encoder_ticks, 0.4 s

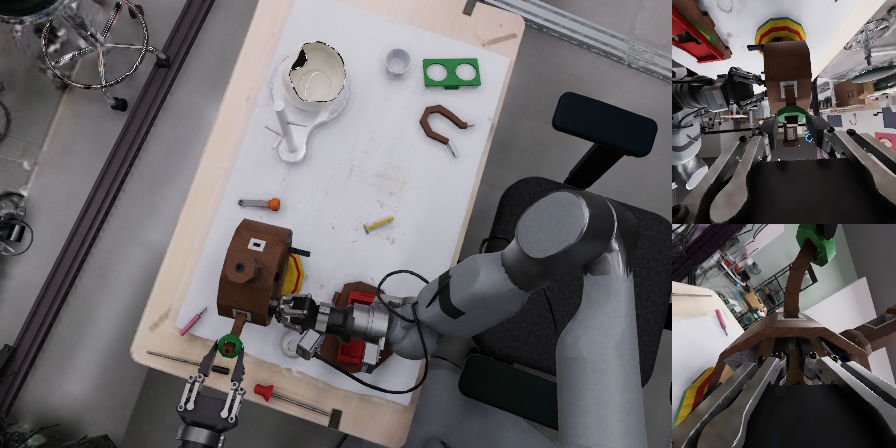R joints 14 34 -107 109 14 -3 66, 505 -125 150, 90 43 3, 19 -45 87, 12. L joints -48 -46 106 -116 90 10 3, 473 -56 220, 41 -82 -40, 90 44 1, 37. Camera 399 -233 1037, 8 -11 -99, -78 -62 1
2203,2434,831,3294,2211,2009,2798,12,1502,1521,3251,726,3077,2157,2081,37

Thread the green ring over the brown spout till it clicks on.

2203,2434,831,3294,2211,2009,2798,0,1580,1526,3259,756,3146,2274,2089,0
